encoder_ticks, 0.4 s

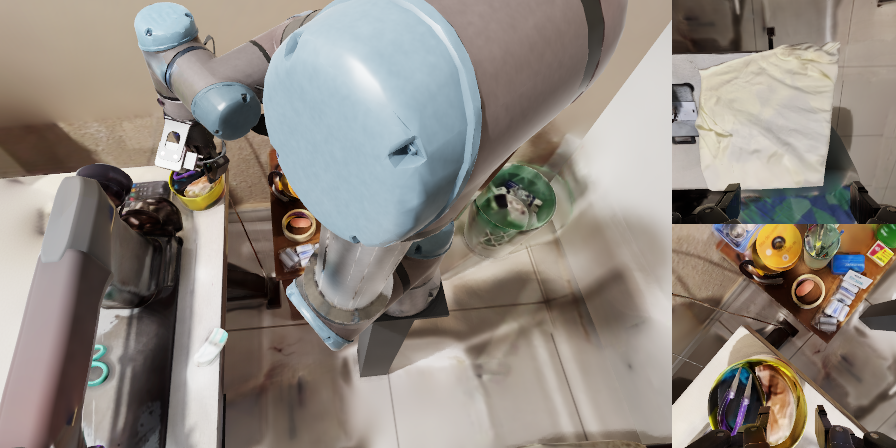R joints 35 -97 134 -130 -85 -95, 343 -497 102, 11 1 -99, -65 75 -6, 39. L joints 71 -126 113 -102 -81 -15, 376 337 413, 46 1 -89, 2 100 3, 87. Camera 142 14 765, -4 -49 -87, -99 10 -1
2449,942,3570,574,1079,965,39,2855,619,3329,886,1132,1881,87

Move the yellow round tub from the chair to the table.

2363,948,3555,605,1193,971,46,2855,619,3329,886,1132,1881,87
